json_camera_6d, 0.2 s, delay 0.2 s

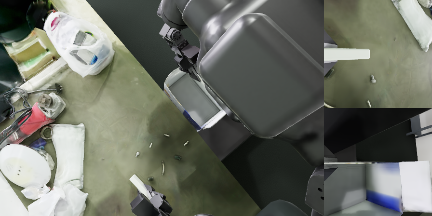R 144 -120 932, 53 65 55, -78 63 0, 3. L -59 277 796, -43 -31 85, 72 -69 11, 14. Camera 871, 0 -16 -99
{"right": {"position": [0.144, -0.120, 0.932], "rotation": [0.345, 0.433, -0.833, -0.778, 0.628, 0.004], "gripper": 0.003}, "left": {"position": [-0.059, 0.277, 0.796], "rotation": [-0.547, -0.657, -0.519, 0.720, -0.685, 0.110], "gripper": 0.014}}

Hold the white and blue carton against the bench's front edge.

{"right": {"position": [0.183, -0.058, 0.926], "rotation": [0.338, 0.419, -0.843, -0.768, 0.640, 0.010], "gripper": 0.000}, "left": {"position": [-0.059, 0.276, 0.798], "rotation": [-0.549, -0.656, -0.518, 0.719, -0.687, 0.107], "gripper": 0.000}}
